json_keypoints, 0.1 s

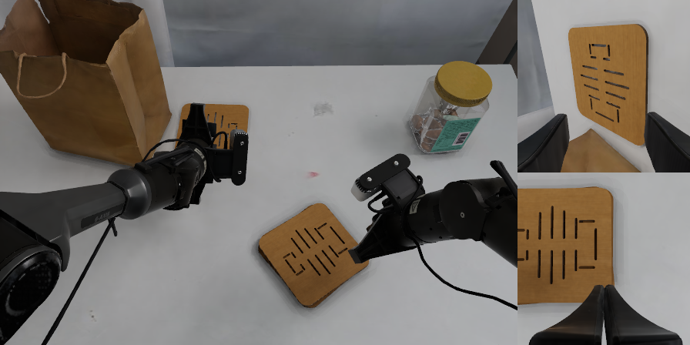R 291 -162 114, 31 26 -92, 56 -83 -4, 0. L 466 110 84, 74 -5 -67, -67 8 -74, 55. Camera 5 0 721, 54 2 -84, 2 -100 -1
{"right": {"points": [254.4, -192.9, 224.3, 285.4, -153.9, 114.7, 296.7, -170.5, 113.8]}, "left": {"points": [377.7, 115.6, 164.2, 441.4, 112.5, 55.9, 491.3, 106.6, 111.2]}}

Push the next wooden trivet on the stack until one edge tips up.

{"right": {"points": [254.4, -193.0, 224.4, 285.5, -154.1, 114.8, 296.7, -170.6, 113.9]}, "left": {"points": [372.9, 115.9, 159.7, 434.7, 115.9, 50.0, 486.3, 108.9, 105.4]}}
